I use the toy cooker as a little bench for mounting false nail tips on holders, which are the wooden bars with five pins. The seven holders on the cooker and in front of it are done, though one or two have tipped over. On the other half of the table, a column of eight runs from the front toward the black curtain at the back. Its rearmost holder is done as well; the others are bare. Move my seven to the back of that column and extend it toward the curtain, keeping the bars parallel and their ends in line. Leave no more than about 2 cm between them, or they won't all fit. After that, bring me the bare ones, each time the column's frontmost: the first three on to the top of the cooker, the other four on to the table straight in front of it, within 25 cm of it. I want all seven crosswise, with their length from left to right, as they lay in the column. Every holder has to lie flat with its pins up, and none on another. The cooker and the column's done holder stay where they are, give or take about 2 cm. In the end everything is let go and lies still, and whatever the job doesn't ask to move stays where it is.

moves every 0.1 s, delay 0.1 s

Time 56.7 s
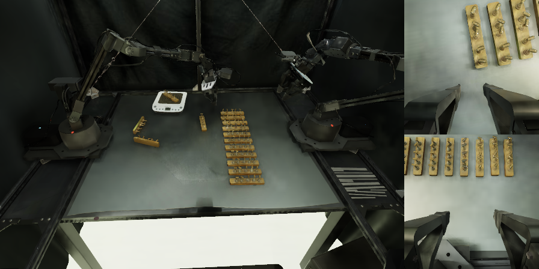C538 R575609450443582499503501400054 L511635481537593493517501598031

L465485515500510498509
L464486515500510498500
L465486514499510498500
L464487515499510498500
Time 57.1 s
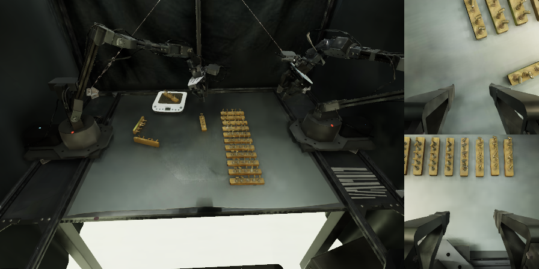C538 R575609450443582499503501400054 L499633486537592488531500595043

L464487515499510498500
L464488514499510498500
L465488514499510499500
L465488514500510499500
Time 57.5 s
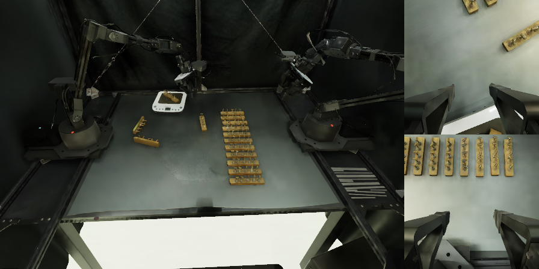C538 R575609450443582499503501400054 L486630491537591482544500590043

L464490513499510499500
L464490514499510498500
L463491514499510498500
L464492514499510499500
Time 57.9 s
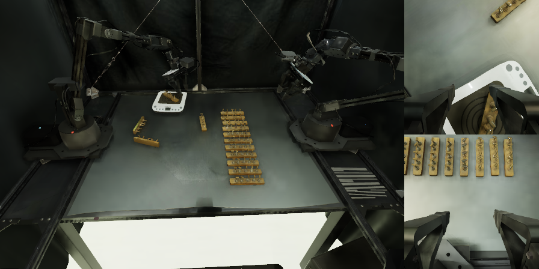C538 R575609450443582499503501400054 L473628497535591477556500583043

L477493508499507499500
L480495506499506499500
L480494506500506499500
L480494506500506499500
